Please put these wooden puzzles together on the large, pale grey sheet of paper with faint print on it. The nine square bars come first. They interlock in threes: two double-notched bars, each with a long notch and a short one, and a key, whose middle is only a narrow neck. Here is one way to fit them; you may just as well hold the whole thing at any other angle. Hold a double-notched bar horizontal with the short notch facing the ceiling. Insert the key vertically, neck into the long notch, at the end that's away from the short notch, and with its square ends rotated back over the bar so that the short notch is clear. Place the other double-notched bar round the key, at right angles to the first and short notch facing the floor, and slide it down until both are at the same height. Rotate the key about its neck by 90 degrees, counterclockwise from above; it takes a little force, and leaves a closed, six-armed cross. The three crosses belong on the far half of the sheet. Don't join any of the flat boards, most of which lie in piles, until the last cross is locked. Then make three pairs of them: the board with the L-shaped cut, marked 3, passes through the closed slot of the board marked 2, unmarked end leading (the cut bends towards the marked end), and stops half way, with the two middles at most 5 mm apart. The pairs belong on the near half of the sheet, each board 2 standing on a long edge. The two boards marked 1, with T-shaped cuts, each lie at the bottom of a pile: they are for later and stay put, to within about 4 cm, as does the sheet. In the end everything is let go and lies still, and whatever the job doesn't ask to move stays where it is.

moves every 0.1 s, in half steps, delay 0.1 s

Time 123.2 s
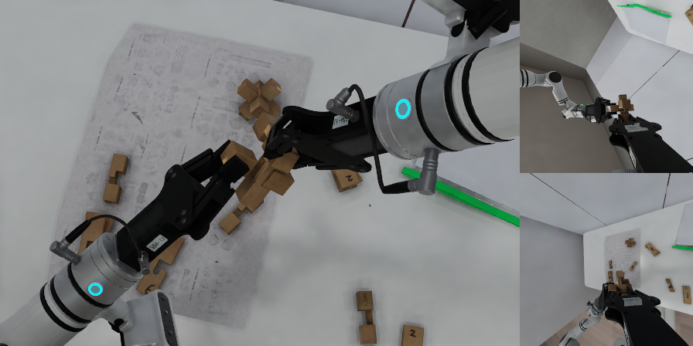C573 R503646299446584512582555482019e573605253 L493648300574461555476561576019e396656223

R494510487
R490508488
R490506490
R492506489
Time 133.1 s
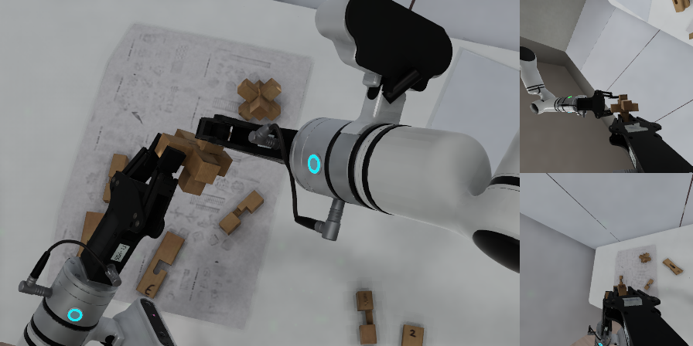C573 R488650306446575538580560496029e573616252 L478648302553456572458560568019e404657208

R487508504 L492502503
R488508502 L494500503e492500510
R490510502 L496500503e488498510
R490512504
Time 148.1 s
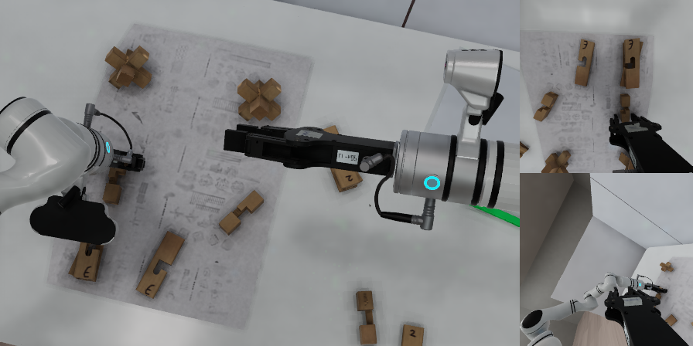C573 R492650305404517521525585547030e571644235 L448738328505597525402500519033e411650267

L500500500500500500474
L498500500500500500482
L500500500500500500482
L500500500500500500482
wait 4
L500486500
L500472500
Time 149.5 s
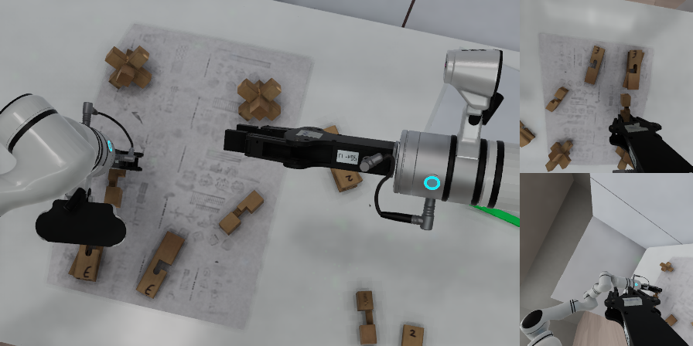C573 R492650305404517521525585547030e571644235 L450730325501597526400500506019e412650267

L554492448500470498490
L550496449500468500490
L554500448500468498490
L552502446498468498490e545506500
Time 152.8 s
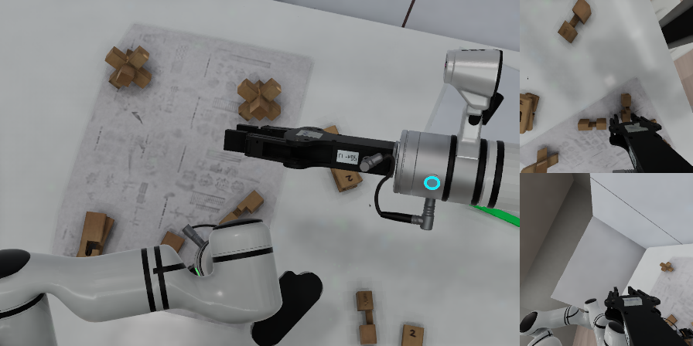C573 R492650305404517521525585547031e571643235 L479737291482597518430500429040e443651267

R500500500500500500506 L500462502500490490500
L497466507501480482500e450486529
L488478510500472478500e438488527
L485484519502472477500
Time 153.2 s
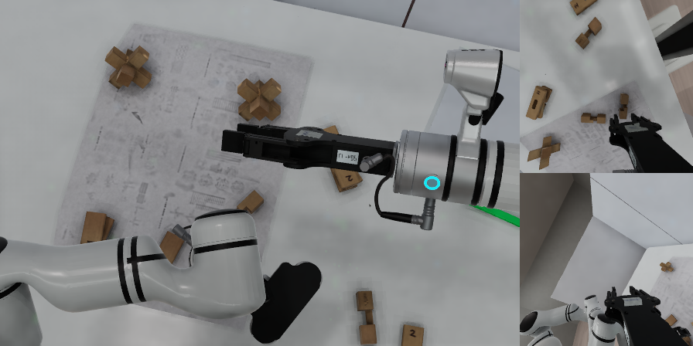C573 R492650305404517521525585547039e571643235 L480731290489598516437506422040e438650269

L486490513502470477500
L490492510500470476500
R507514493499502492500 L492494510500470476500e438502492
R516526485498504486500 L490494510500470476500e437500489
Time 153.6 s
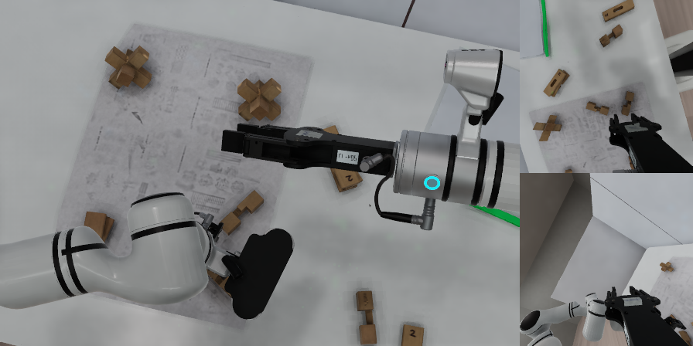C573 R492650305404518522526585546039e572644234 L479729292503599516457516411040e426652268

R524544474498506478500 L490496510501476480500
R529556467496508474500 L491498508501476482500
R527548469496506478500 L493498505499480484500
R527548469498506476500 L495498505499480484500
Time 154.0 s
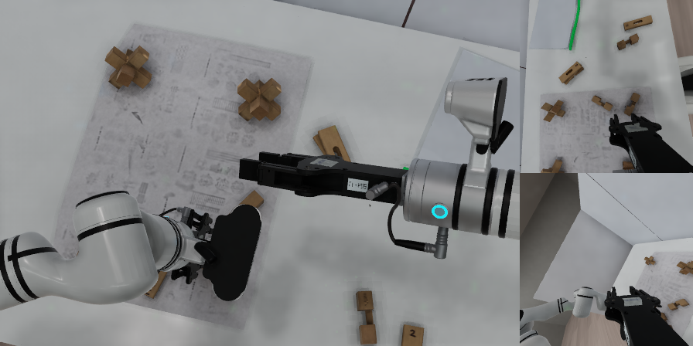C573 R497659300409533525541581542039e576645228 L479728294515597518476521405040e416653265

R529554469495508472500 L495498507499478484500
R525550467496506476500 L497498505500480486500
R527548467498506476500 L497498505502480486500
R531554466495508472500 L499498504501478482500
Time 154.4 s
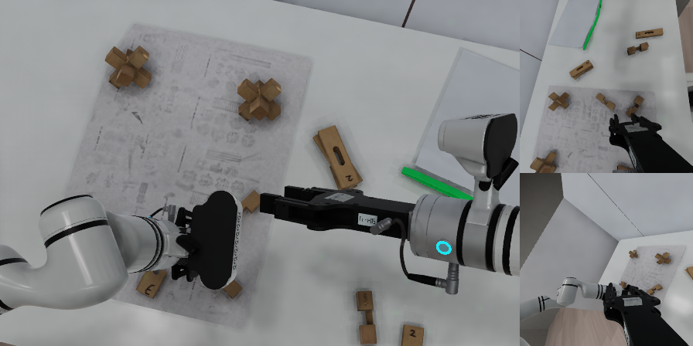C573 R503669295418549529557574537039e581645221 L479727295524595520492523403040e411655259

R527548467496506476500 L496498503499480484500e473504472
R525550467496504476500e506504475 L495498505500480486500e475502474
R528556465496506474500 L499498504499480484500
R522548466496506476500 L498498502499480484500
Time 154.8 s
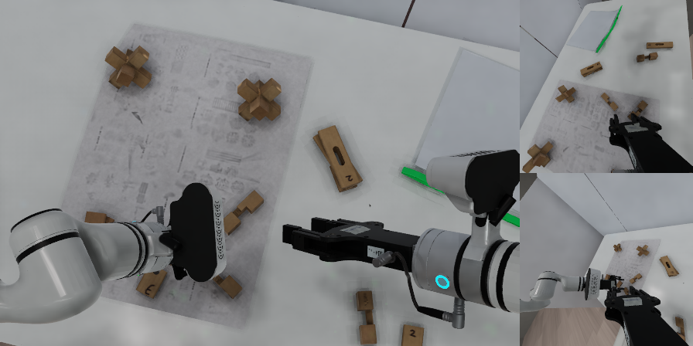C573 R510681289430564531571563530039e583645215 L480726296532591524509522403040e406656252

R524548465496506476500 L499498504499480484500
R526552465496506474500 L503498504499478484500
R524550463494504477500 L503498504500480486500
R522550464494504477500 L504498501499480484500
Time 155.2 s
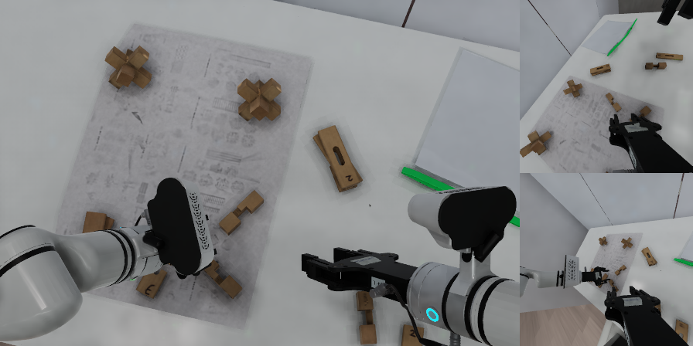C573 R516691283444577532583550524039e584645211 L480726297539587529526520405040e404658244

R528556465494506475500 L505498503499478482500
R522550464494504477500 L502500502499480484500
R520550464494504477500 L502498502499480484500
R522554462496506474500 L502498502499478482500e490500463
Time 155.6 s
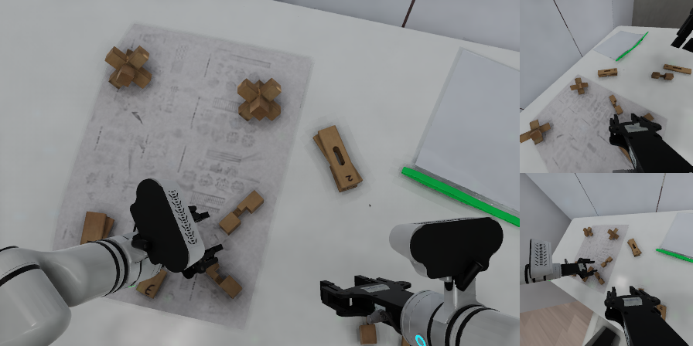C573 R523702277461587532592535518039e584646209 L481725298544582535541516410040e403660236

R518552462494504479500 L502500502499480484500e490498467
R516552461492504479500 L498504502500482486500
R524556463494506475500 L499504504499480484500
R518556460494504479500 L502502502499480484500
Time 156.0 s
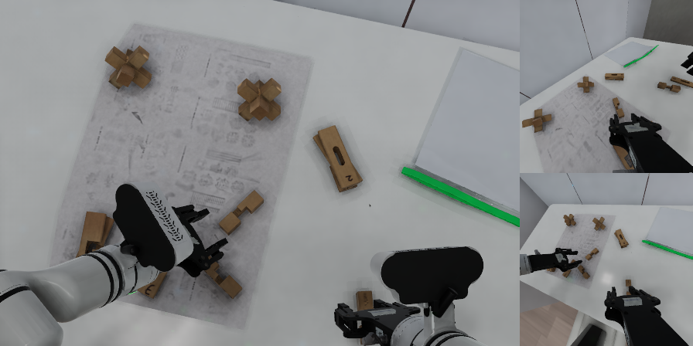C573 R529713271480593531598517511039e581649208 L482725299549577542555511417040e403660229

R513548467493504483500 L502504502500482486500
R512542474493504485500e486510502 L504506499498484488500e499498480
R511534480496502489500 L502506500498488490500e494496489
R507528485496502490500 L500506500501494494500
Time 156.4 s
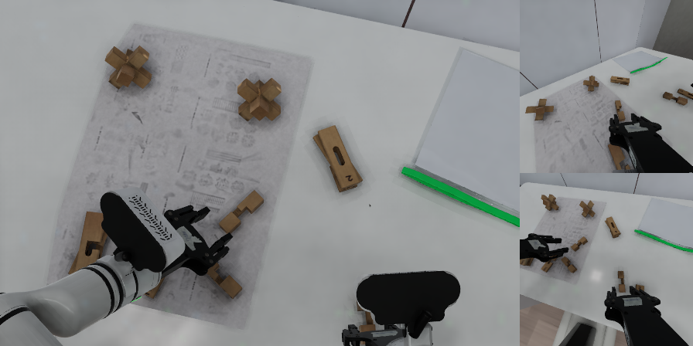C573 R533722266493596528600505508039e577652207 L484725300551572548566504425040e404660223

R506522487497502492500 L496506501499492494500
R502518487497500494500 L500504498499494496500
R501516494 L502508502
R499516496 L502512502500498498500e496500511
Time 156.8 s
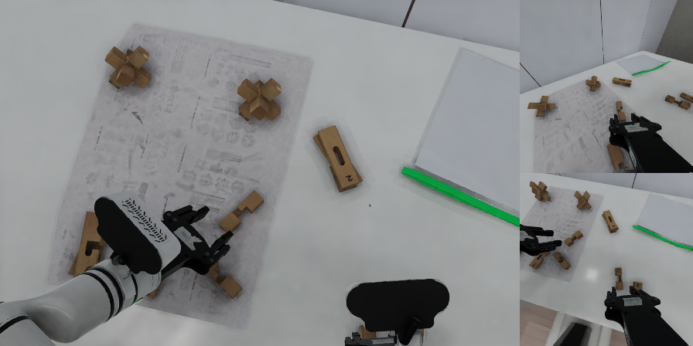C573 R534726264498596527600500507039e575653207 L484726300551569550569502427040e404660221

R500516500 L504514501e493500515
R500516500 L503514504
R498514498 L500512502
R498508498 L500506500
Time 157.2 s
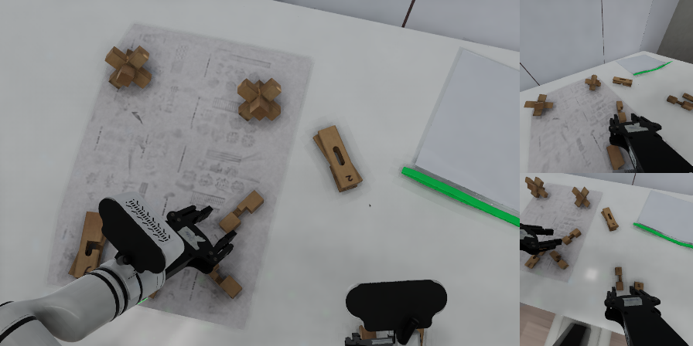C573 R535729264498596526600500507039e575654207 L484728301552569551569501428040e404660222

R498502498
hold
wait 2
R498516500500502498500 L507514503
R498528502 L511524504
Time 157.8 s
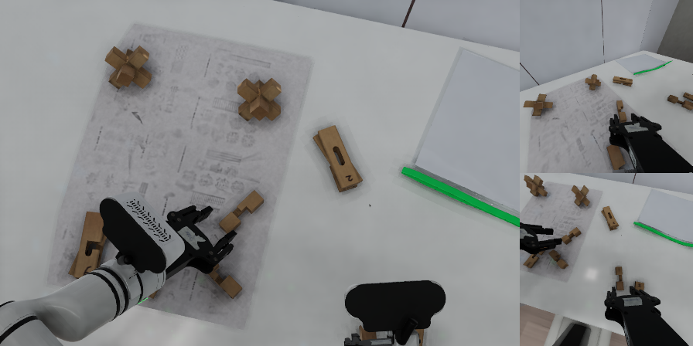C573 R535730264499596526600500506039e575654206 L485729301551569551569501428040e405661223

R496530501 L511526504498498500500
R500522502 L509518505
R500518502 L507514505e501500516
R500516500 L505512507e495500517
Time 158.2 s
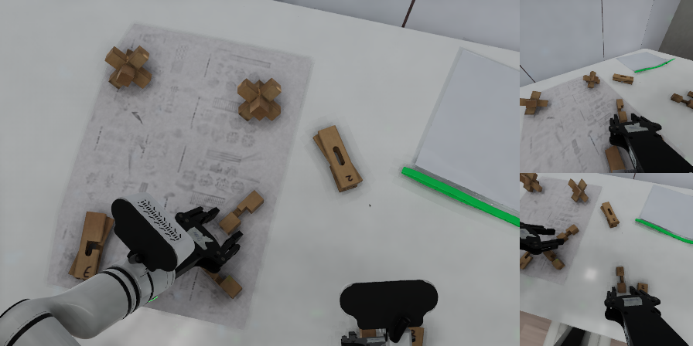C573 R534734265499597526600499506039e573655206 L487733302551570551570500429040e407662224

R500516500 L503514506
R498514500 L501512506
R500512502 L503510504
R498512500 L503508504
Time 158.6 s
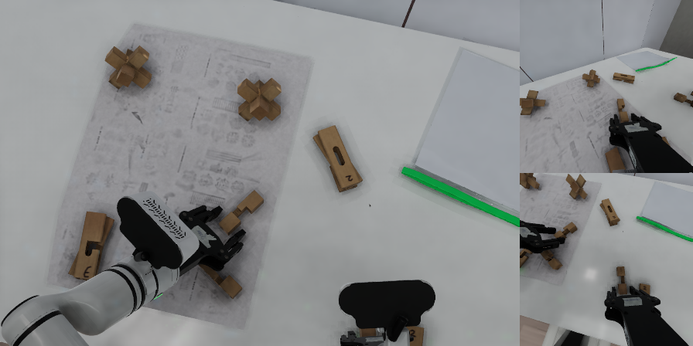C573 R534737265499597526600499506039e573655206 L488736303551570550570501428040e407662227

R500510500 L503506504
R500506498 L501504504
R500502500500502500460 L500502502502500500460e492498512
R500502500500502500460 L498500502502500500460e492496510
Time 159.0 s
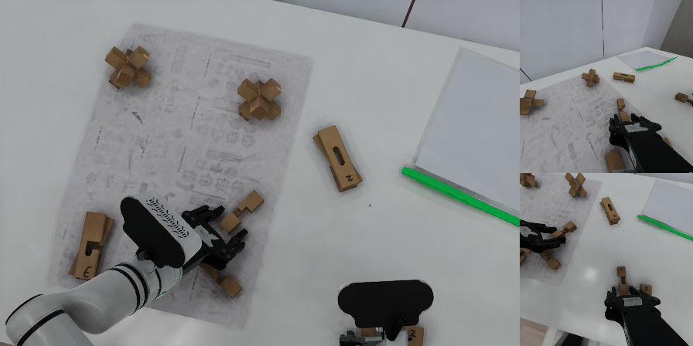C573 R534738265499597526600499506033e572656206 L488737304551569551570500429033e408662228

R500502498500500500473 L498502500500502502473
R502502498500500500481 L496502501500500500482
R502502498500500500481 L496502501500500500482
R502502498500500500481 L496502499500500500482
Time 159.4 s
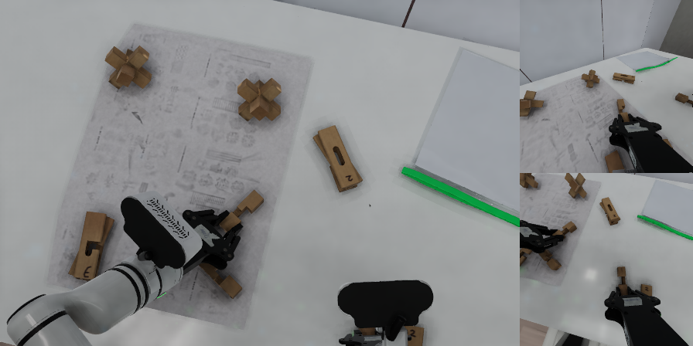C573 R534738265499596526600499505019e572656205 L488737304551569551570501428019e407662229

R502500498
R502500498
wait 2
R500484500 L500484500
R500468500 L500468500
R514460524509498492490 L511442502493492495490
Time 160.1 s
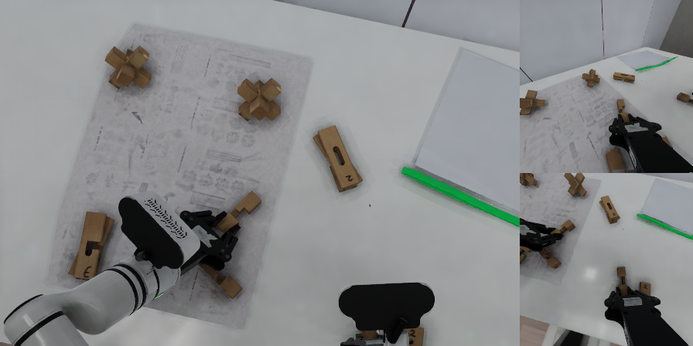C573 R535737264500597525600499505019e573655206 L488735303551570551570501428019e407662229

R531460541516494485490 L516428501488486490490
R527470538514494487490 L523434502490488490490e502500510
R530476542516494485490 L524438500488486488490e507502517
R539476552519492479490 L525436502484484489490
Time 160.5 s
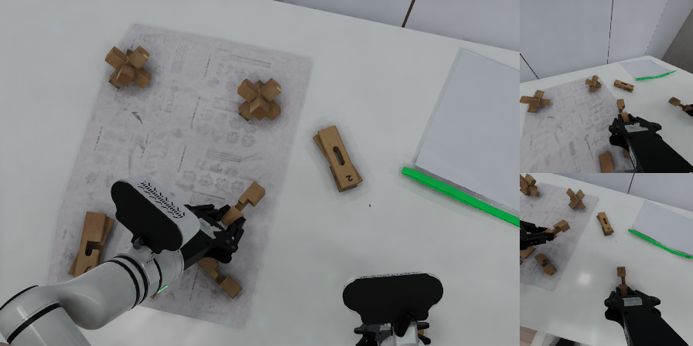C573 R540731271507594534599489508019e574654207 L490724303550571549576491436019e407662229

R532482543515492483490 L525442504486484488490
R531480541515492483490 L529442501486484488490
R539474550519492479490 L530438499483480485490e519504539
R530478542515494483490 L531444501487486486490e506498548
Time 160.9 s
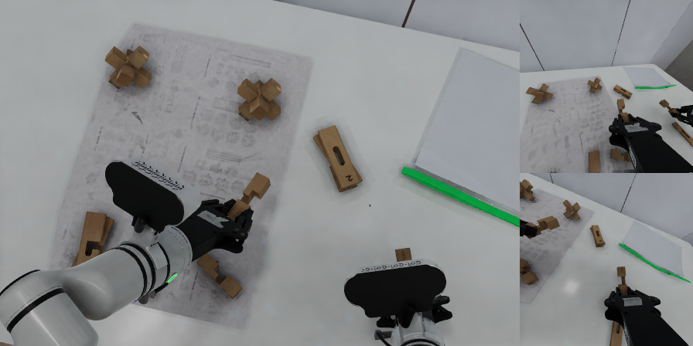C573 R549726280518587545596474511019e575653209 L493714302549574546583477449019e412663232

R525476540515492483490 L525446502490490492490
R531468551521490478490 L524442500482482489490
R523474541515494483490 L530448499488486488490e522498545
R523472539515492481490e505492519 L532446498485484486490e519492553
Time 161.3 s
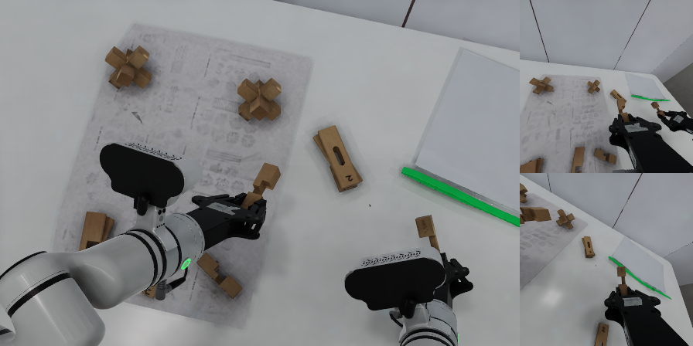C573 R555721289527578557591460512019e576653211 L498704302549575544586465463019e417663240

R530458554522490476490e506490521 L526440500482480487490
R530448558524488472490 L537428502479476483490
R526448554524488472490 L544432494477478482490e552486556
R519444552525490471490 L542434495479478481490e541478562
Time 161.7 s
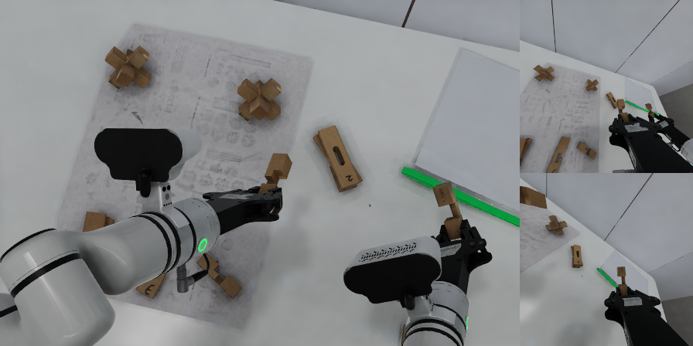C573 R561712299536562570581442510019e576651214 L503693302549577540587453485019e425662249

R514444548524490472490 L535436500481478483490
R506440544524488474490 L534440498479478483490
R505436542524488472490 L539442493477478482490e547472547
R500436536524490472490 L539446493477478482490e537466550
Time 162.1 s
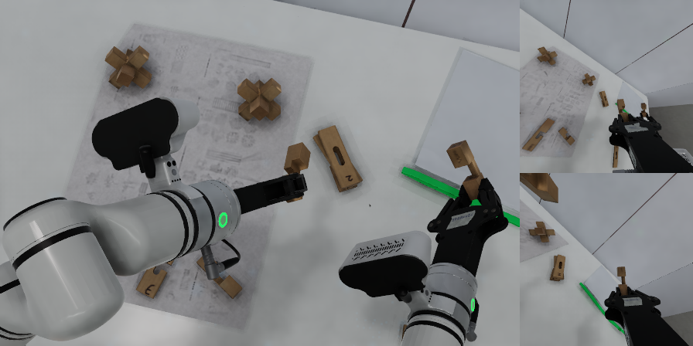C573 R565699308541540582567426504019e576651216 L509681301552578536581442510019e435658258

R496432535524490472490 L533448500479478485490
R487432531524488472490 L532450498477476486490
R485430529524488472490e489510496 L537452494477476484490
R479432522524488474490e486514488 L537454492477478484490e522466535
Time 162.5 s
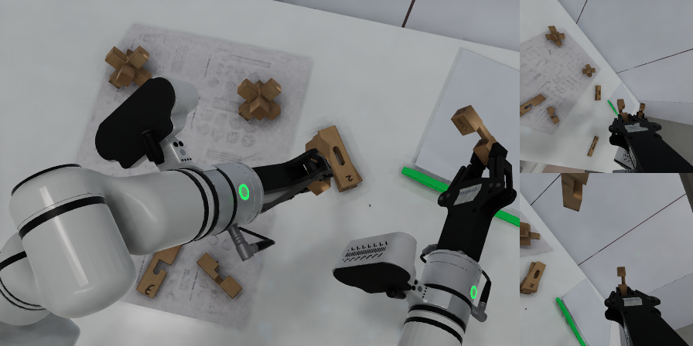C573 R564684315540516590549413494019e575651219 L515671301554578532569437535019e443652266

R480438514524492476490 L535456492477478484490e513462538
R473438509524492472490 L529454503481476485490
R465436508524490472490 L533456500479476483490
R460436503524488472490e488512490 L535460494477478484490e520472519
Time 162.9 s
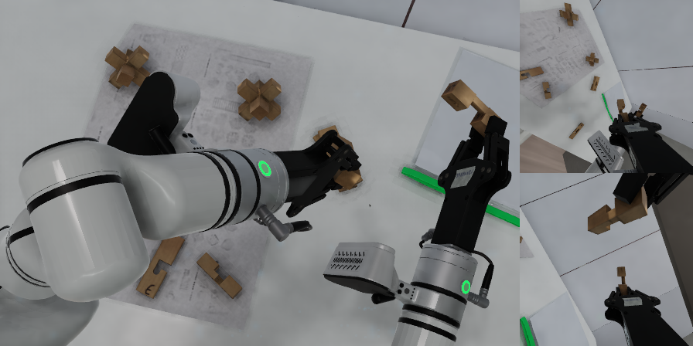C573 R559670317535493594532407481019e572653218 L521663300557576529553438558019e448646271

R457438497524488472490e487514482 L534464494477478484490e512470522
R479472496512496486490 L519476503488488492490
R477470494512496486490 L520476501488486490490
R466458490517494481490 L524472498483482487490
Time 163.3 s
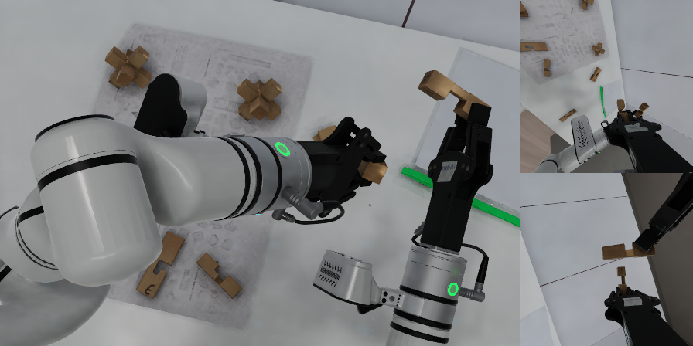C573 R552660317526475593518406470019e570654216 L526657300560575527538443573019e451641274

R466466492515492483490e487512486 L521476494486488490490e496478521
R471478487512494488490e488514476 L517482495488488492490e486476527
R483488485508498490490 L513480506493488493490
R481486485508498490490 L516482499491490493490
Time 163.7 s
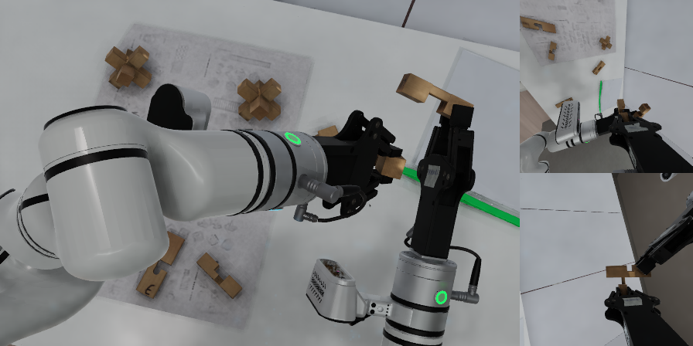C573 R545653314518463591509408461019e569656214 L529653299562574526526449582019e451638277

R482488487507498491490 L514484498491492493490
R484490491505498493490e490510479 L511488496493494493490e483482519
R491494495e490510475 L508494497497496496490e474480525
R503504495 L503492508500496498490
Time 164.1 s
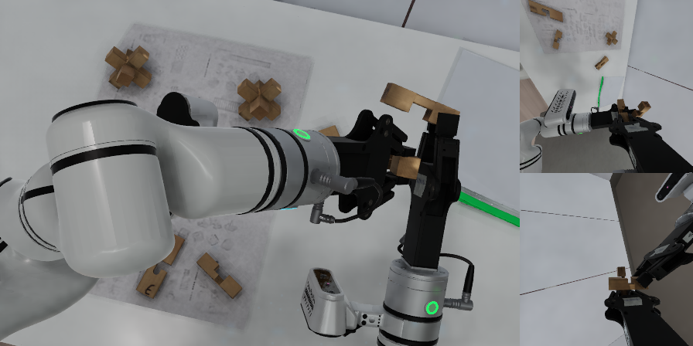C573 R542651311513458590504410457019e568657212 L532651299564573525519454587019e451635279

R500504490 L509488503495494495490
R498506488 L512486498493494493490
R498506488 L514486498493494493490e494484511
R498504490e492508477 L511490496495494495490e488482514
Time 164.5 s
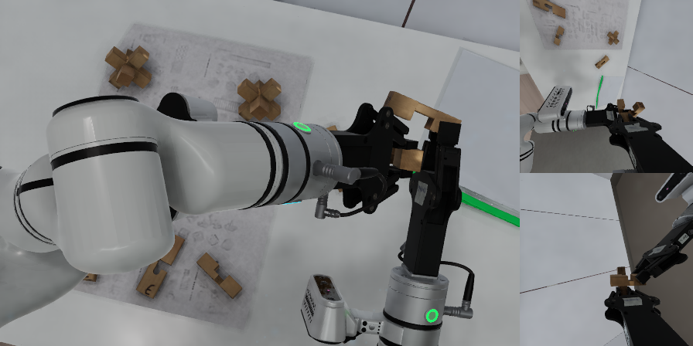C573 R542652309514458590504410457019e567658209 L533649299565572525513457589019e450633280

R497502496e490508479 L505492503
R504502501 L502494500
L504496499
L504496497
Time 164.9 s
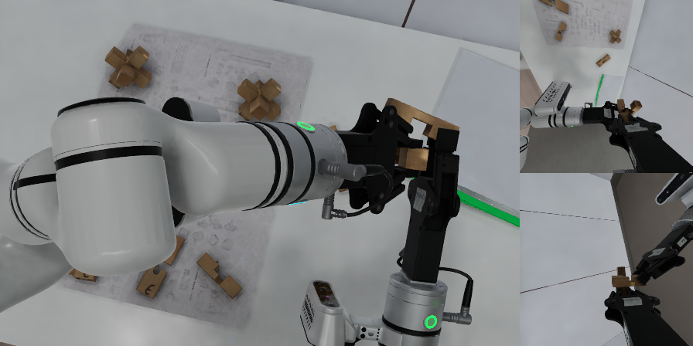C573 R542653308514458590504410457019e566659207 L533649299565572525511458590019e448632282

L504498497
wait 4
R497506492
R493512483498498500490
R495514483
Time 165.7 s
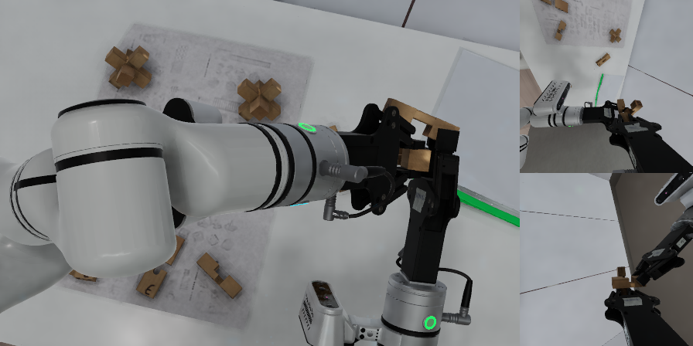C573 R541653308514458590504410457019e565659206 L534648299565571525511458590019e448632282

R497508484
R496504490e491506481
R491502497e487508482
R494502501500500500490
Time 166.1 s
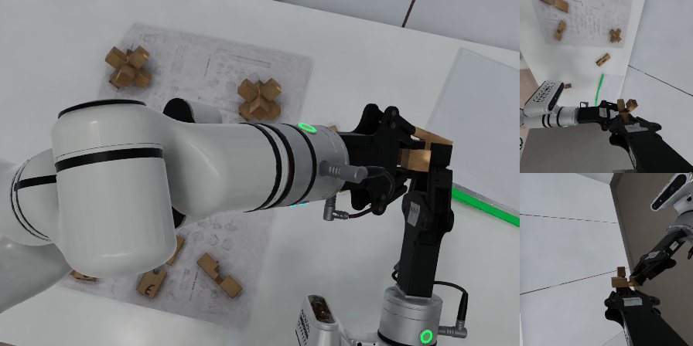C573 R540654305513458590505410457019e565660203 L534648299565571525511458590019e448632282

R492500501500496498490
R494500501501492496490
R494500503501488494490
R492500503500484490490
